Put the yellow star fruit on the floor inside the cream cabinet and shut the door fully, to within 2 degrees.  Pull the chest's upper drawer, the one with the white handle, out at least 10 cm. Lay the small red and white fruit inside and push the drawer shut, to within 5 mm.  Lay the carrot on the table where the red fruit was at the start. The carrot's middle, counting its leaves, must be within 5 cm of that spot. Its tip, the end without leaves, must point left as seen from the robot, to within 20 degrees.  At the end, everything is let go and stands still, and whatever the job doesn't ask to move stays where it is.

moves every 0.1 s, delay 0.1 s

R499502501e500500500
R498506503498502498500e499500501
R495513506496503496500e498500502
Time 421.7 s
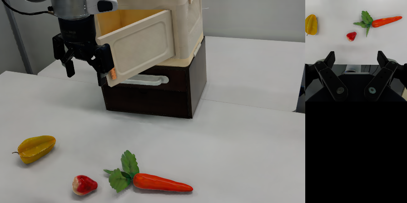C534 R448601427490599504588511453089e377553335

R492522509493505493500e496500504
R489531513491507490500e493500505
R485537517490509487500e491500506
R482542520489509483500e490500506
R478544522490509480500e488499505
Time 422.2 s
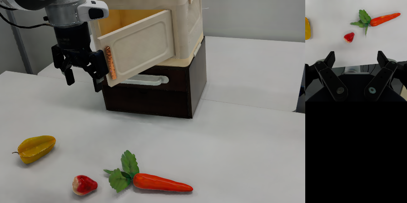C534 R444610432499600495585498447089e376554338

R474545524492508477500e486499504
R469545526495506475500e485499503
R464544528497504473500e484498502
R458543529501501473500e483498501
R451542531504498473500e483498500
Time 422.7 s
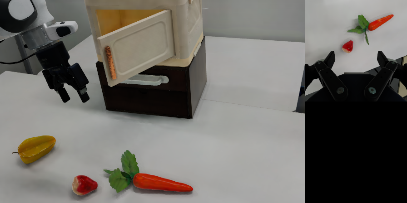C534 R432626443528595484575468442089e371554342

R445541532508496474500e483498499
R438539531511493476500e483498497
R433538529514490478500e484498496
R428536525515487481500e484498495
R425535521516486485500e485498494
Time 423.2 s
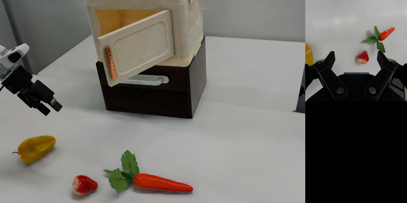C534 R408642458557582497567451444089e364554344

R425534515516485489500e487498494
R427532510515485492500e488498494
R432530505514485495500e490498493
R439526500512486497500e492498493
R448522497510488498500e494498494
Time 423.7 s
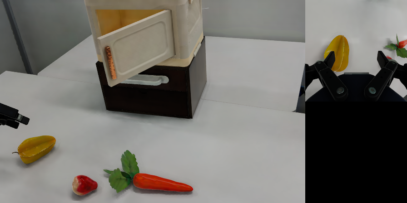C534 R378655465566572523571452448089e359554344

R460517496508490499500e496498494
R475511496506493500500e498498494
R488505497504496500500e500498495
R497501498
R500499498
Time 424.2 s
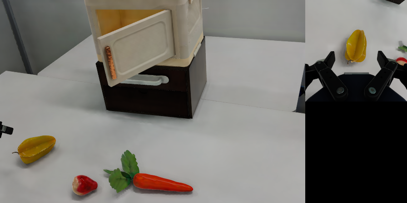C534 R365661464564569535575454452089e356554344

R501499498
R501499498
R501499497
R501498497
R501497497
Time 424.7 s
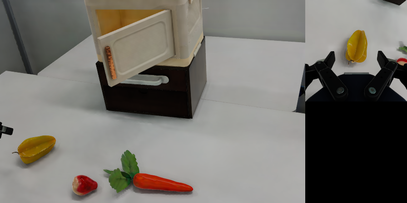C534 R365661464564568536575455452089e356554343

R501497498
R501498499
hold
hold
hold
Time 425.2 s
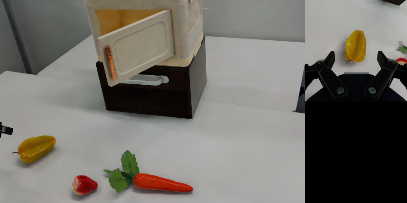C534 R365660464563568537576455452089e357554342

hold
R504505503
R508511506499500500500
R517521511
R524531516
R521529515
R521530517
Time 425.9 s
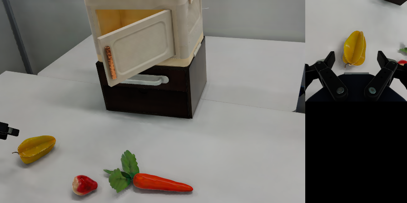C534 R370664465563568537576455453089e357555345

R519528519
R518525521
R518523521
R514518519
R510514517
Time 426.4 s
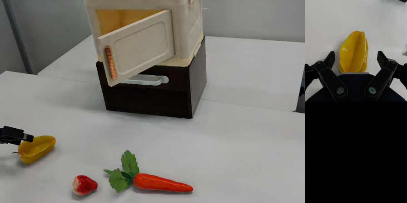C534 R377673468563569536576455453089e358557351

R506509514
R503505512
R502504511
R502503510
R502503510500500500460
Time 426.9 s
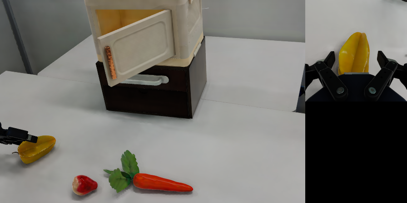C534 R378675469563569536576455453089e358558353

R502503510500500500460
R502503508500500500460
R501503506500500499460
R500502503499500499460
R498503500499500500460
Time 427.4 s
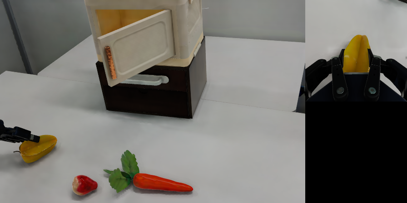C534 R379675472563569537576456453050e358559355

R498503498499500500460
R499503497499500500460
R499503497
R499503497
R499503497
R499503497
R499501497
R499499497
R499487497
R499475497
R499456497
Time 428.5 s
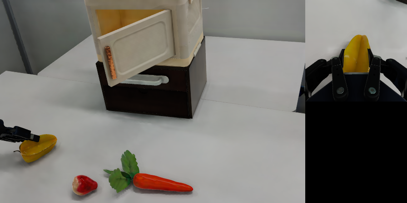C534 R379675473563569537576455453050e358559355

R501438497
R502437495
R502444492
R502462490
R501477490
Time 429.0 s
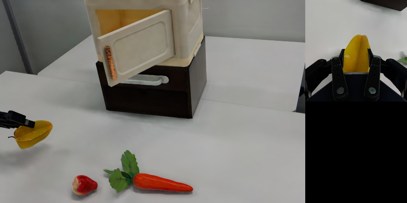C534 R379660474562569537577456453050e359556349

R501486490
R501489490
R501490490
R501490490
R501490491
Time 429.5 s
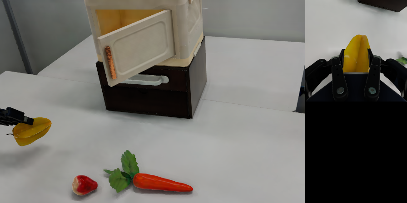C534 R379658474563569537576455453050e359556347

R501491493
R502495494
R502498497
R502501499
R501502501
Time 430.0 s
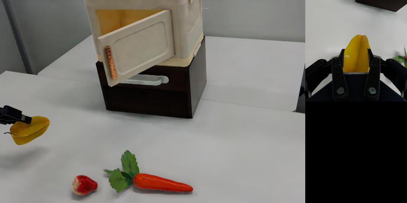C534 R379655471563569536576455453050e359555344

R500502502
R499501502
R499501503
R499501503
R499501502
R500501502
R500501502
R500501502
R500501502
R499501503
R499501503
R499501502
R499501503
R500502502e500501502
R501503503499500502490e500501503
R501506503497500504490e500502505
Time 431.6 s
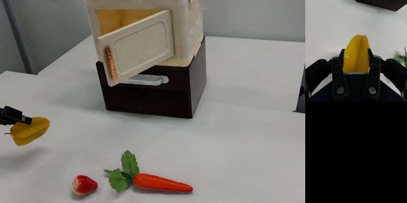C534 R379656471563569536576455453049e359555345

R502509504495500507490e501502506
R504512506494500510490e501503508
R506513508494500512490e501504510
R507512512495500514490e500505512
R507510516496499515490e500505513
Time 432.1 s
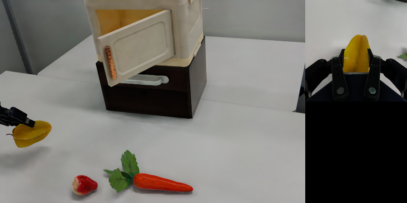C534 R380660472554578531581462455049e360555347

R508507521498499516490e499506514
R511502526500498516490e498507515
R517497531503498515490e497507516
R523490536506498513490e496508516
R529482539509498511490e495508516
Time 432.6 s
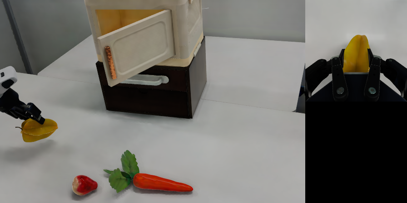C534 R385661480534589532588482456049e361557351

R536475541512498509490e494508516
R544467542514498506490e494508516
R551460540517499503490e493508515
R557453537518501499490e492508514
R561447532519502496490e491508513
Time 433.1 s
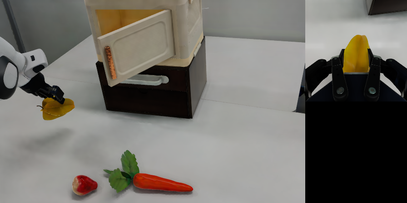C534 R402650495523585548590501456050e360560356

R563442527519503493490e490508513
R563439521519503490490e489507512
R562438514518504488490e489507511
R558439508516505487490e488507510
R553441502514506487490e489506509
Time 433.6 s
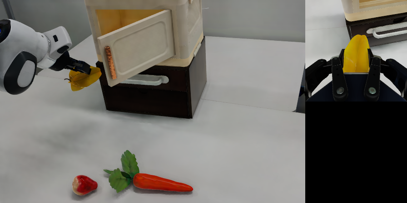C534 R429627502533567567587506452050e359561359

R546445499512506488490e489506508
R538450497511505488490e489505507
R530458496509504490490e490505506
R521467497506503491490e491504505
R511477499504502493490e492503504
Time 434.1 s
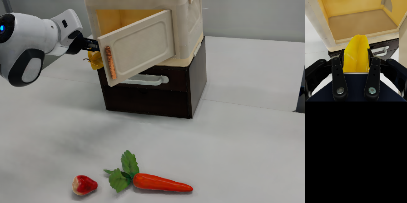C534 R448608499546551573584503445049e357563361

R503486501502501496490e493503503
R497492502
R495494503
R494495503
R495495503
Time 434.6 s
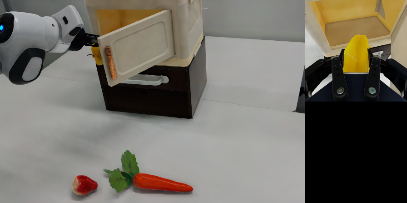C534 R451605499549548573583501444049e356563361

R495495503
R495496503
R497498502
hold
hold
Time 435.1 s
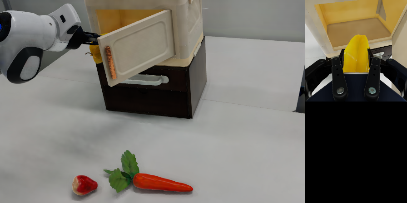C534 R449604500549547573583500444049e355563362

hold
hold
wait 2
R504500505501500500490
R508500511
R517500523502500498490
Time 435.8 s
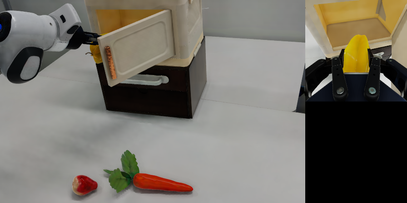C534 R450603500549547573583500444049e355564362

R524501533503500497490
R522502529503500497490
R525503533504500497490
R526501537504500497490
R522498533504500497490
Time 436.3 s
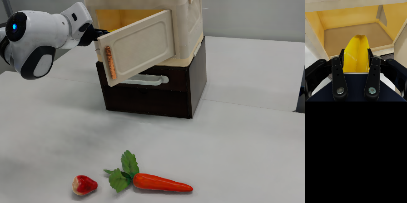C534 R456604508550544575583500444049e361570370

R525498536505500497490
R527499540505500497490
R523499535504500498490
R526500537504500497490
R527500541505499498490
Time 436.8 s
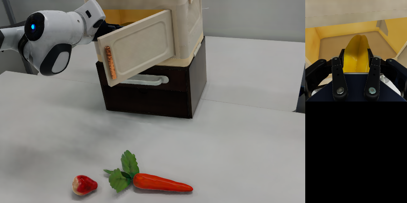C534 R465604519552538576583498444049e368580380

R521500535505499499490
R523504536505500500490
R523507536505500500490
R521513535504500501490
R520519531503500501490
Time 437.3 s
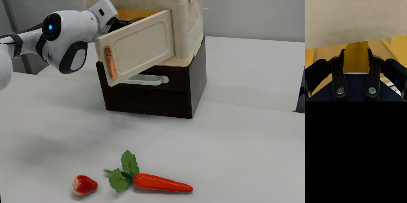C534 R473605530553534578583498445049e376594388

R515523524
R511525518
R506520512
R504514508
R504505504
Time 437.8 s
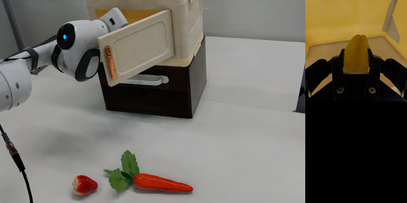C534 R477615536552534578584498445049e383608392

R504499502
R504498500
R504498499
R505498499502501501527
R505498499502501501527
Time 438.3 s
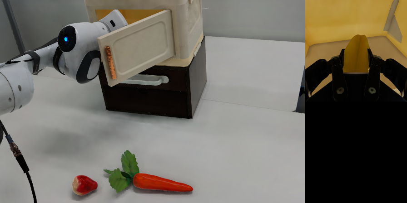C534 R477616537552533579584498445049e384610392

R504498499502501501527
R502499500501501500522
R500500501501501500509
hold
hold
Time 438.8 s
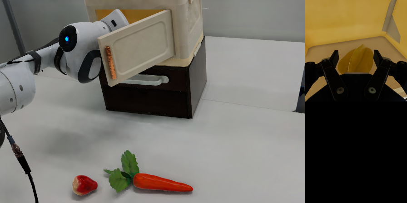C534 R478615537553533579583500444076e385610392

hold
hold
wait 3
R498497495
R494495491
R486490480
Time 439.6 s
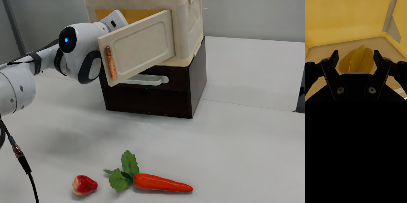C534 R478615537553531579583500444077e384610392

R477487471
R468487462496499503500
R461490456493499505500
R463496457492498506500
R462502452491498507500
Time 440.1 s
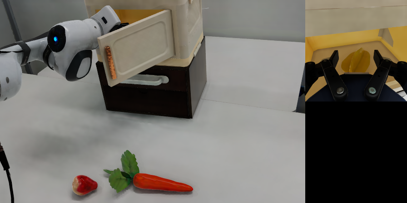C534 R473607531555528579582499443077e377597389

R462506448491499507500
R463508447491499507500
R464508447491499507500
R468508449491499507500
R473509453491499507500
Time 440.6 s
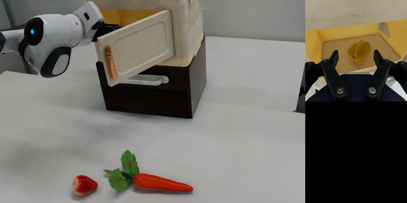C534 R462603520553535577583499444077e367580380

R477511458492499506500
R481512464493499507500
R485513470494499506500
R487512474494499506500
R488510477495499506500
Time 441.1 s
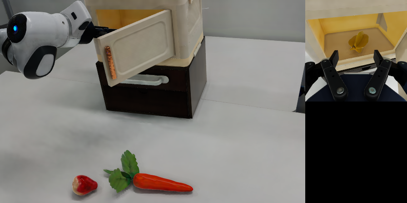C534 R456603511552540575583498444077e360572372

R489509478496499506500
R489508479496499506500
R489508479496499505500
R489508481496498505500
R491509484497498505500
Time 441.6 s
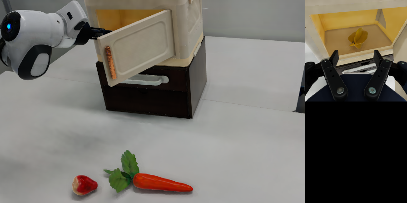C534 R454603507552543574582497443077e357569369

R493509486497498505500
R495508487498499505500
R495508488498499504500
R495508489498499504500
R495506491498499504500
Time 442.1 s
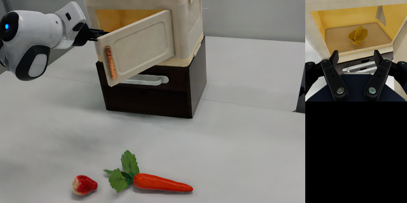C534 R453604505551544573582498443077e356568368

R496503493498499503500
R498501496
hold
hold
R501500502
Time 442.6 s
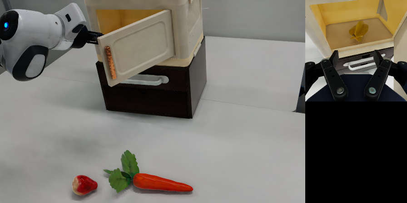C534 R452605503549548573583500444077e356566365

R501499502
R501499502
R502499502
R502499502
R502499502
R502499502
R502499502
R502499502
R502499502
R501499502
R501500502
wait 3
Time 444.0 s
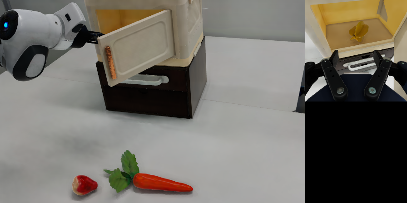C534 R451605503549547573583499444077e356566366

hold
hold
R501491497498498502460
R501483495496496503460
R502465491491491505460
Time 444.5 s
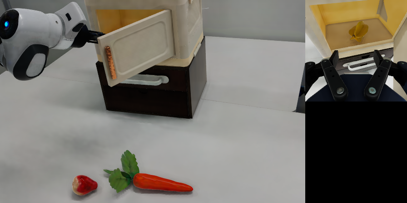C534 R452604503549548573583499445068e357566365

R500451486487487508460
R499441480484484510460
R500435475483483512464
R507448468486482509477
R514463464489483505493
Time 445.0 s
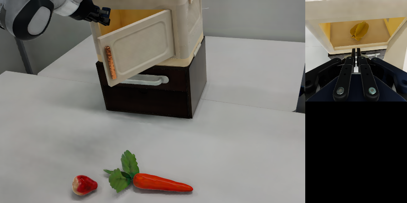C534 R455587498533566568590499457004e362563361

R515478465491483503500
R514488466492483503500
R514490467494483502500
R515489467495483503500
R507491479498486502500
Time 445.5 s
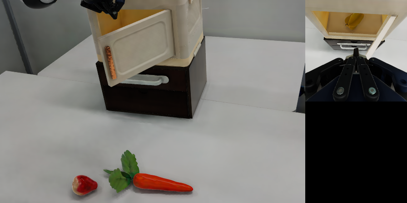C534 R465580482520576561596498472000e372561357

R508493479498486502500
R509497477498485502500
R514500472497484502500
R512499480498487501500
R510511486499489501500
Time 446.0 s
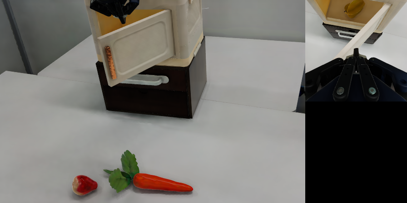C534 R472580469509581558599499486000e378562356

R507523492498489500500
R505530496498489500500
R498536505500490500500
R490540513502492501500
R486533516504493501500
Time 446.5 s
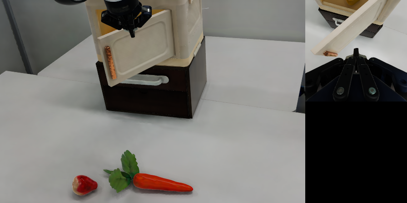C534 R476589464504585553600499495000e381563357

R478522526506497500500
R471512534507499500500
R468505536507501500500
R466501539508504501500
R467499539509507501500
